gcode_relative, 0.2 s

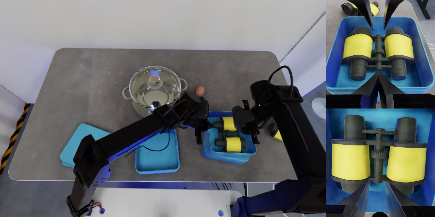R 299 -303 160, -4 7 -100, 100 0 -4, 22. L 298 -185 166, -1 -83 -56, -100 1 2, 0. Camera 50 11 795, 46 0 -89, 3 -100 2

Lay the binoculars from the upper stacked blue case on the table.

T1 G91 G1 X-1.2 Y5.1 Z-0.8 A-0.1 B0.0 C0.8 S22.8
